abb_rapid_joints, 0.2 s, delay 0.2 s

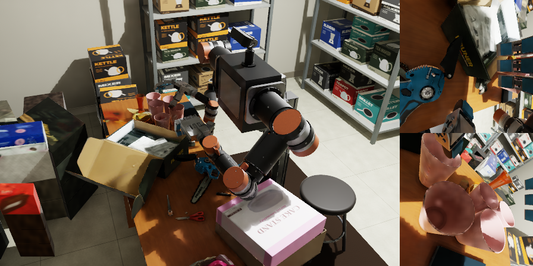R joints 92 -79 18 96 -97 -128 -71, 280 -470 174, 54 1 -84, -2 100 0, 141, tips -101 -34 149, -164 -200 127, -135 -219 125, -105 -237 123. L joints -142 -75 -12 101 15 3 110, 260 -12 203, -3 -25 -97, 63 -76 18, 70, tips -101 57 140, -116 142 143, -86 155 141, -58 168 138. Camera 786 1472 1305, -28 -78 -56, -94 34 0
T_ROB_R: MoveAbsJ [92.2,-78.9,18.4,96.2,-96.7,-128.4,-71.5], vmax, fine, tool0;
T_ROB_R: g_MoveTo 141.4;
T_ROB_R: Set_thumb [-101.4,-33.9,149.4];
T_ROB_R: Set_index [-163.9,-200.5,126.9];
T_ROB_R: Set_middle [-134.6,-218.8,125.0];
T_ROB_R: Set_ring [-105.2,-236.7,122.7];
T_ROB_L: MoveAbsJ [-141.6,-75.1,-12.5,100.9,14.6,2.6,109.7], vmax, fine, tool0;
T_ROB_L: g_MoveTo 69.6;
T_ROB_L: Set_thumb [-101.2,56.9,140.3];
T_ROB_L: Set_index [-116.2,142.4,143.4];
T_ROB_L: Set_middle [-86.4,154.7,141.2];
T_ROB_L: Set_ring [-57.8,168.5,137.5];

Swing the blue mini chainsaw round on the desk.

T_ROB_R: g_MoveTo 141.5;
T_ROB_R: Set_thumb [-101.6,-33.8,149.4];
T_ROB_R: Set_middle [-134.8,-219.0,124.8];
T_ROB_L: MoveAbsJ [-146.7,-74.4,-10.7,90.4,20.0,33.0,105.7], vmax, fine, tool0;
T_ROB_L: g_MoveTo 71.2;
T_ROB_L: Set_thumb [-101.6,57.0,140.3];
T_ROB_L: Set_index [-115.8,141.8,143.4];
T_ROB_L: Set_middle [-86.2,154.2,141.1];
